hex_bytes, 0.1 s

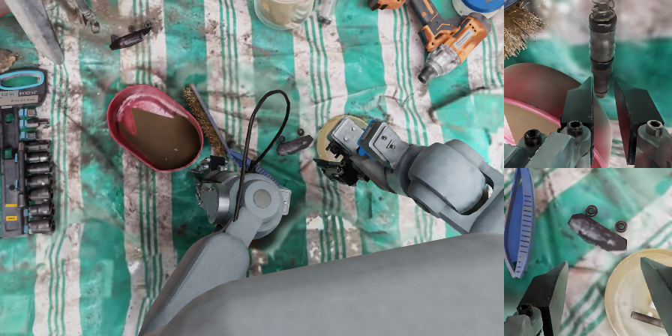R 126 1073 229, -43 85 31, 59 0 81, 49. L -100 1172 206, -33 89 32, -15 29 -95, 13. Camera 1186, 0 98 18, 100 0 0

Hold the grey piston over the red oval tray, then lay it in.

8008008008008008008738067F97FF800800800FFF
